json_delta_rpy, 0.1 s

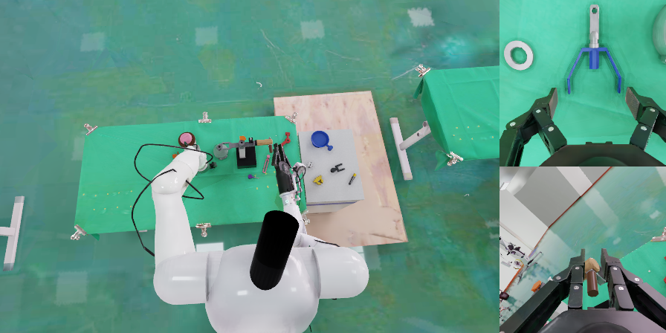R 522 -119 236, 99 11 -7, 3 -73 -68, 21. L 481 255 19, 16 6 -99, 33 -94 -1, 88. Camera 55 30 1415, 30 -1 -95, -3 -100 0

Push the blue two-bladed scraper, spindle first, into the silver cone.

{"left": {"position": {"x": 0.7, "y": 0.0, "z": -2.8}, "grip": 0.92}}
